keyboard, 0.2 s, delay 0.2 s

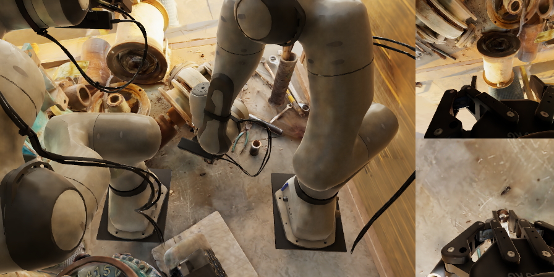R -19 980 480, 3 98 -17, -89 10 45, 23. L -277 508 683, 2 88 48, -100 -1 7, 88. Camera 1049, -2 86 50, 100 3 0

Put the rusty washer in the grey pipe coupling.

R> d28 r7 w8 k2 q4 x23
